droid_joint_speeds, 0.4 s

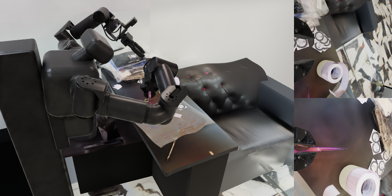R joints -81 -20 73 -107 -107 69 -31, 366 140 69, 17 51 -84, 95 -31 0, 15. L joints 44 73 83 -124 103 77 5, 403 398 211, 66 -24 -71, -34 -94 0, 45. Camera -24 -1018 844, 26 80 -54, 95 -30 0

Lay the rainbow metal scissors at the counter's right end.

[0.16, -0.73, -0.14, -0.39, -0.33, -0.15, -0.39, 1.00, 0.00, 0.00, 0.00, 0.00, 0.00, 0.00, 0.00, 0.56]
